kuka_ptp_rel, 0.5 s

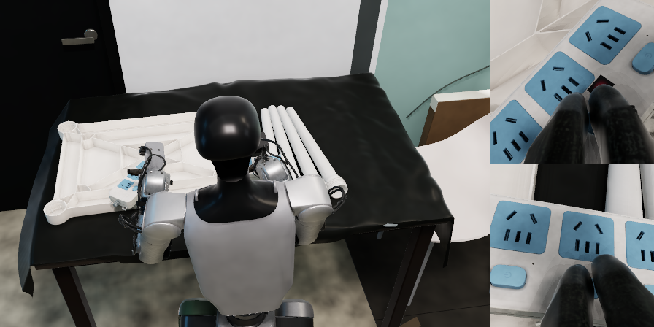R joints -25 0 17 -23 -6 81 -6, 355 -93 91, 80 -1 -60, 21 -93 29, 0. L joints -20 20 3 -26 -10 82 19, 349 226 88, 77 31 -56, 18 -94 -28, 0. Camera -676 42 1019, 74 -6 -66, -9 -100 -1

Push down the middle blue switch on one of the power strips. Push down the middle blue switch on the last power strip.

R: PTP_REL {A1 6.32, A2 -0.77, A3 4.82, A4 -14.46, A5 -2.43, A6 3.38, A7 -3.12}
R: GRIP(70.5)
L: PTP_REL {A1 4.77, A2 -1.58, A3 -0.86, A4 -14.31, A5 0.85, A6 5.00, A7 3.48}
L: GRIP(69.2)
